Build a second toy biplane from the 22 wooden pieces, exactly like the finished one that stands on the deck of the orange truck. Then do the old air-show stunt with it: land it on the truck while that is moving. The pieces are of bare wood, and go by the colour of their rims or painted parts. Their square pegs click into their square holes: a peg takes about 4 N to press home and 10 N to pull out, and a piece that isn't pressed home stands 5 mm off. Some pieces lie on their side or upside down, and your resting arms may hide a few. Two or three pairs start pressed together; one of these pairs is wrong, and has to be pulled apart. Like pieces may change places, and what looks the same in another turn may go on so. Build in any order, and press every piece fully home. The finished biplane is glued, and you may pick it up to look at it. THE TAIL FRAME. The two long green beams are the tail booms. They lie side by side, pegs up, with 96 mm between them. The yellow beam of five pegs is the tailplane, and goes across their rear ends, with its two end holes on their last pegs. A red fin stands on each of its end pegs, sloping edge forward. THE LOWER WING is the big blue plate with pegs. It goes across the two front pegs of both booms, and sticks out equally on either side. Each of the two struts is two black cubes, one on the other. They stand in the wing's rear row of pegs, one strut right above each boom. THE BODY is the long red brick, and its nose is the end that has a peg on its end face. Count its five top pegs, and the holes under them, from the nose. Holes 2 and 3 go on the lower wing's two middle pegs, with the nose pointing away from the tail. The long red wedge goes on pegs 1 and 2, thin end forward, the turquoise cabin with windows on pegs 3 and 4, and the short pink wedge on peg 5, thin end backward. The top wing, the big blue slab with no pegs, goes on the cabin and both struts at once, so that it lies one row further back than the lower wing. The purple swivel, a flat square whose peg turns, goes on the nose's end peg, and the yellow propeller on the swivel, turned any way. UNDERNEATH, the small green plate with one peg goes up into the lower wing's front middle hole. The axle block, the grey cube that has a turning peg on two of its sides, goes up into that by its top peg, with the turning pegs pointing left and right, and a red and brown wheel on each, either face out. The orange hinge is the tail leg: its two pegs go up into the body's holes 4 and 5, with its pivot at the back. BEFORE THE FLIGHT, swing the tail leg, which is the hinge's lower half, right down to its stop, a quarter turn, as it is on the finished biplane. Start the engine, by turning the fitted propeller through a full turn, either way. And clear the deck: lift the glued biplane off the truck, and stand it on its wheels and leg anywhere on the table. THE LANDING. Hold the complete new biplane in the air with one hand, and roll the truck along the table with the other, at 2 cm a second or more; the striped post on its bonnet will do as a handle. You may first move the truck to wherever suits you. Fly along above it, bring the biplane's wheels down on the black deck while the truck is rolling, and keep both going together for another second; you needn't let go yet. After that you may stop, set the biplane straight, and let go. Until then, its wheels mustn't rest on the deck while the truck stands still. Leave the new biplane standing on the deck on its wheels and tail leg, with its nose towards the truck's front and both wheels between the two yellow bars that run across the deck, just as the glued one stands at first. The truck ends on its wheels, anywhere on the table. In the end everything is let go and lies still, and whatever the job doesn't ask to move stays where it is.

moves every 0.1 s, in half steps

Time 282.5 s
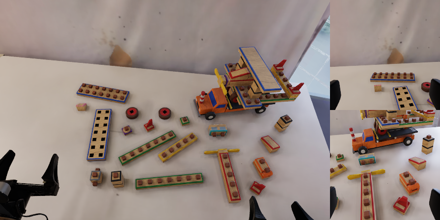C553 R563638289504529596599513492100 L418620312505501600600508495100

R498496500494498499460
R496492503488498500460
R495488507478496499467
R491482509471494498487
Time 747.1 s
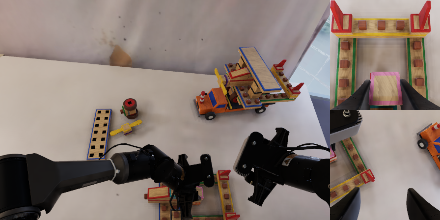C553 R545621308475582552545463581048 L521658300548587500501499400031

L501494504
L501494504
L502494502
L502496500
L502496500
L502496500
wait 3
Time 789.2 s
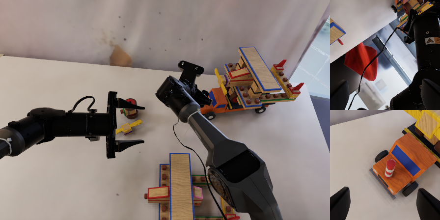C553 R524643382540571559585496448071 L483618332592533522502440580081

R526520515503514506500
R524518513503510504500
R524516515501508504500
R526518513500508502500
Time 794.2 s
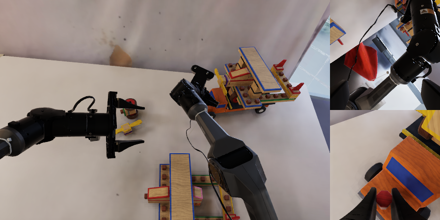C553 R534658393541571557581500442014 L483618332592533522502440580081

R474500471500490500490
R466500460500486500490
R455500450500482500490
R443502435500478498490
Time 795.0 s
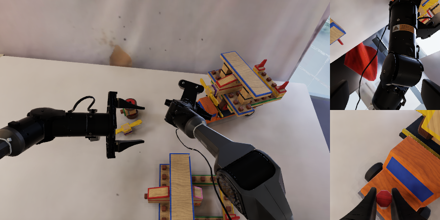C553 R521658376528571565592500460014 L483618332592533522502440580081

R456500441500484498490
R460500443500486498490
R469500452500488500490
R467500454500488500490
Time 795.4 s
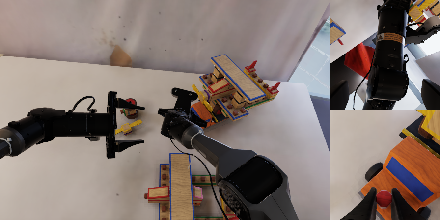C553 R516658370523571566594500466014 L483618332592533522502440580081

R470500458500490500490
R474500461500492498490
R480500468
R484500472500496498490
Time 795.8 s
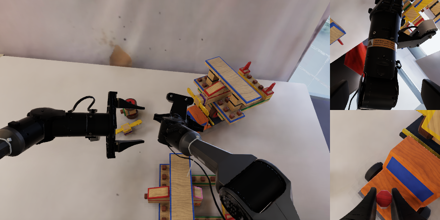C553 R512658365520571567596500471014 L483618332592533522502440580081

R486500474502496498490
R486500474502496500490
R487498476500496500490
R487498476500496500490
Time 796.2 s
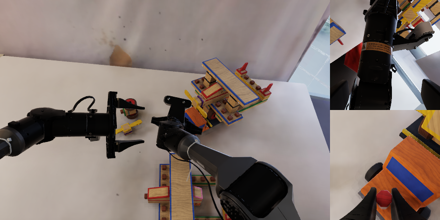C553 R510658362519571568596500473014 L483618332592533522502440580081

R487500476
R491500479
R492498483
R496498486
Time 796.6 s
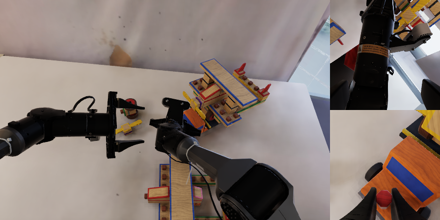C553 R509658361518571568597500474014 L483618332592533522502440580081

R498498488
R498498488
R499498490
R499498492
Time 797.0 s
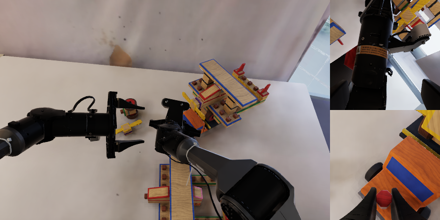C553 R508658360517571568597500475014 L483618332592533522502440580081

R499498494
hold
R504500499
R504498501
R504500501
R504500501
R504500499
R504500499
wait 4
R500500500500500500540
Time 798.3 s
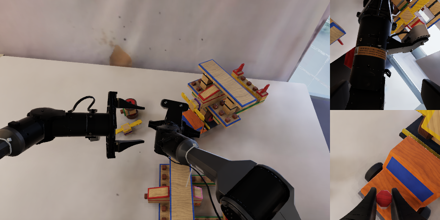C553 R508658359517571568597501475018 L483618332592533522502440580081

R498500500500498500540
R492484487500498500540
R484472474498494498531
R484446458500494500517
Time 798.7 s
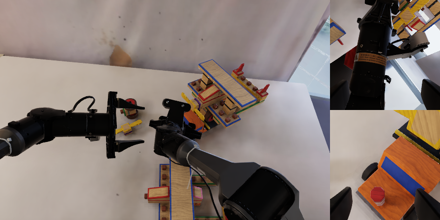C553 R509654357519570568596502471069 L483618332592533522502440580081

R484430446502492502507
R498410444505490505500
R513398446509490507500
R534396451507490507500
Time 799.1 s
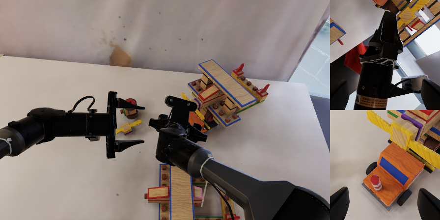C553 R510639348516568572596508471073 L483618332592533522502440580081

R551400457507492507500
R561424472496490501500
R569448487487490496500
R558470496483488492500
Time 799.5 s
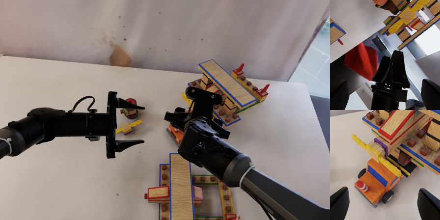C553 R522626342514569571595510471073 L483618332592533522502440580081

R553478501479482491500
R549474507479476493500
R544470514479470495500
R539468517481466496500
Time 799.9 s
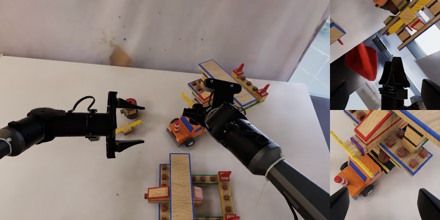C553 R531623342513577562597504475073 L483618332592533522502440580081

R531464522486460500500
R526460527490456503500
R520452532497452505500
R517446536503450506500
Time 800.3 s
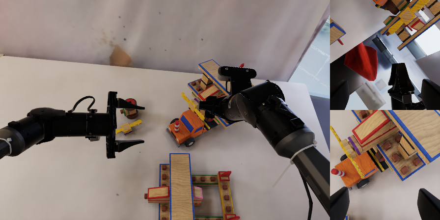C553 R539617344498584555600506494073 L483618332592533522502440580081

R516440540511448505500
R516438544517446504500
R519438550523448503500
R519436554529448502500
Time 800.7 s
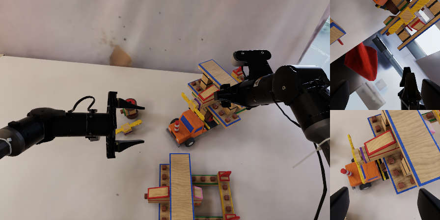C553 R542609348483581556598509516073 L483618332592533522502440580081

R524434557534450499500
R526434559538452499500
R536448572540456497500
R541462581540460497500
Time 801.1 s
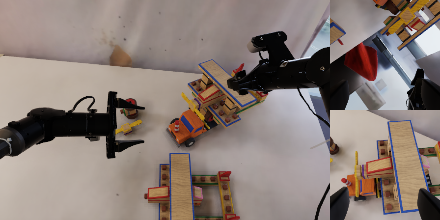C553 R547600355467572562591507540073 L483618332592533522502440580081

R531478566530472496500
R520512560516482498500
R514540557504490499500
R512558561498494500500
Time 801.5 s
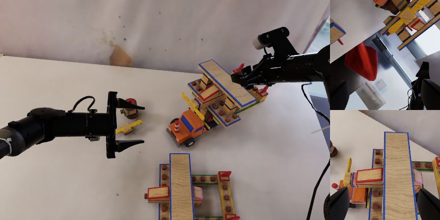C553 R551603364459568561586506551073 L483618332592533522502440580081

R512562559496496499500
R509554553498498498500
R506542546
R503532540504498497500
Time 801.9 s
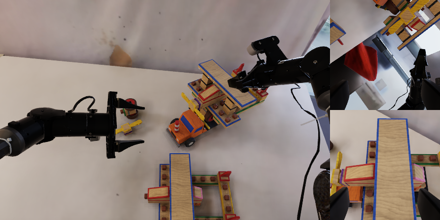C553 R552613369458572556586511550073 L483618332592533522502440580081

R505518534508498497500
R503512534510498497500
R501508534510498497500
R499508536512498496500
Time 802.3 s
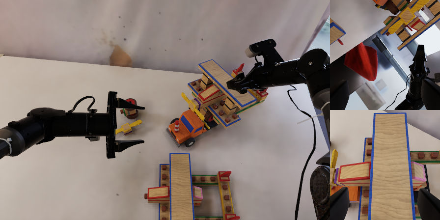C553 R552617370458573555586512550073 L483618332592533522502440580081

R497508535512498496500
R499508534512498496500
R499508534510498497500
R498506533512498496500
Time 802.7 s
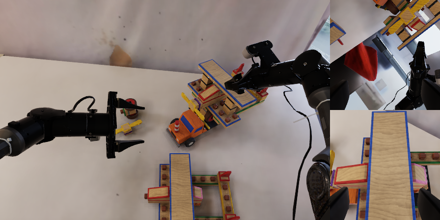C553 R552619372458573554586512550073 L483618332592533522502440580081

R498502529512498496500
R500498526512498496500
R501498524512498496500
R503498524512498496500
R503496524512498496500
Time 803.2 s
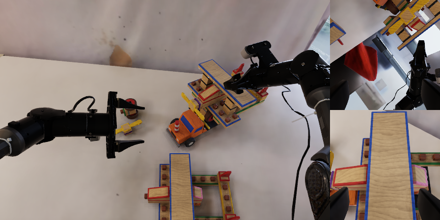C553 R551620373458573555586512550073 L483618332592533522502440580081

R503496522512498496500
R500496518510498499500
R500494512506500499500
R499496506
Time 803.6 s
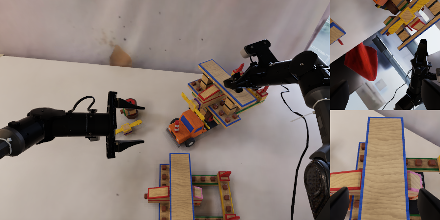C553 R552620375459571557586509551073 L483618332592533522502440580081

R498498502
R500498500
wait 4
R493514509
R486526518
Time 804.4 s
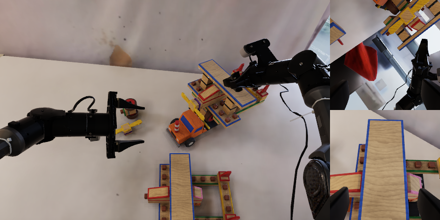C553 R551619376459571558586508551073 L483618332592533522502440580081

R488524518
R489524520
R491520519
R491518519
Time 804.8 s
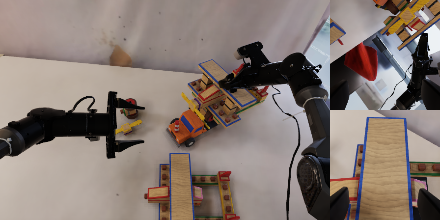C553 R549624379458571557585509552073 L483618332592533522502440580081

R492514515
R494512513
R494510513
R494512513
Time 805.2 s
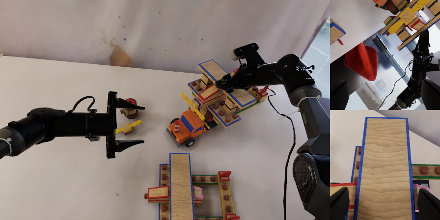C553 R547626381458571557585509551073 L483618332592533522502440580081

R494512513
R495510511
R497506508
R501502504
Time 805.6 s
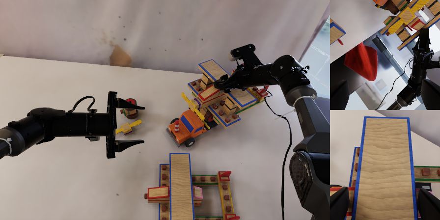C553 R546628382458571557585509551073 L483618332592533522502440580081

hold
hold
hold
R500494502502502500460
R498490500502500502460
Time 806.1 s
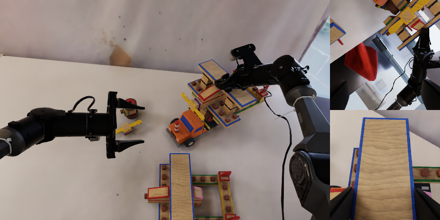C553 R546628383459571557586509551063 L483618332592533522502440580081

R498490500502500502460
R498492500502500500460
R500472500502500500460
R502452498
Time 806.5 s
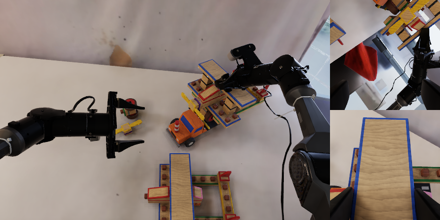C553 R546628383459571557586509551063 L483618332592533522502440580081

R525428494508500499490
R549404491516498496490
R581384487525500493490
R610364489537502489490
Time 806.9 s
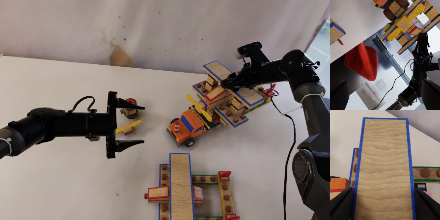C553 R553626380459574554585509553063 L483618332592533522502440580081

R584374497537502491490
R574374492539502491490
R561378488537500491490
R558380482537498491490
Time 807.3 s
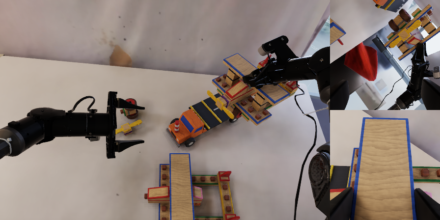C553 R567618379464571561585498552063 L483618332592533522502440580081

R565394471535498491490
R576408463531500490490
R579420459529500490490
R570440454523500491490
